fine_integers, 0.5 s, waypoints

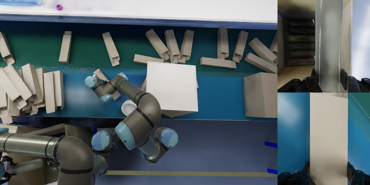R 416 216 30, 21 -17 -96, 61 -75 26, 67. L -137 698 263, -22 -5 -97, -95 -20 22, 48. Camera 61 3 1194, 25 -3 -97, -4 -100 3
41620,21566,3049,27313,9805,2017,6722,-13696,69763,26276,22944,-18649,-2046,4798

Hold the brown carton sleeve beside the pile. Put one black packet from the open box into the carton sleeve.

41630,21608,2924,27315,9804,2024,6744,-7732,68801,25923,21748,-20329,-2314,3306
